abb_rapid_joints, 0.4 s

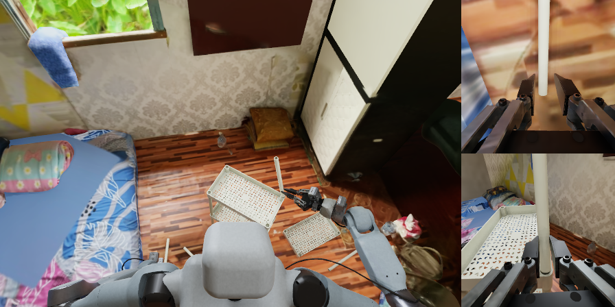R joints -126 20 87 120 69 -4 -49, 382 -214 605, 49 84 -22, 87 -50 1, 14. L joints 83 -20 16 -105 -88 21 -32, 130 361 56, 7 0 -100, 2 -100 0, 24. Camera -101 27 1624, 55 -2 -84, 0 -100 2
T_ROB_R: MoveAbsJ [-126.1,20.4,86.5,119.6,68.7,-4.3,-48.8], vmax, fine, tool0;
T_ROB_R: g_MoveTo 14.2;
T_ROB_L: MoveAbsJ [82.7,-20.0,16.4,-104.9,-88.1,20.7,-31.7], vmax, fine, tool0;
T_ROB_L: g_MoveTo 24.3;

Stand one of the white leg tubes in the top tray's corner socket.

T_ROB_R: MoveAbsJ [-126.1,21.4,76.9,115.7,71.6,10.5,-50.4], vmax, fine, tool0;
T_ROB_R: g_MoveTo 0.0;
T_ROB_L: g_MoveTo 25.5;
